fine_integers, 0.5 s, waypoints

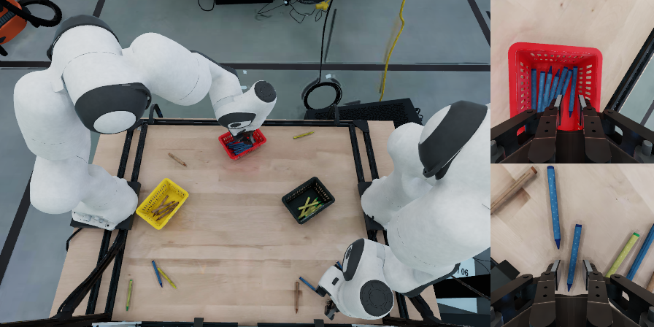R -300 -268 20, 0 0 -100, 73 -68 0, 28. L 262 36 72, 14 25 -96, 82 52 26, 19. Camera -312 4 1016, 44 1 -90, 1 -100 -1
-29979,-26768,1998,28772,12548,54,2767,26152,3558,7199,14703,27283,4502,1898

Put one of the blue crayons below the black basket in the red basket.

-29851,-26789,2167,28789,12554,43,2760,25397,2791,10784,14605,27380,4354,1853
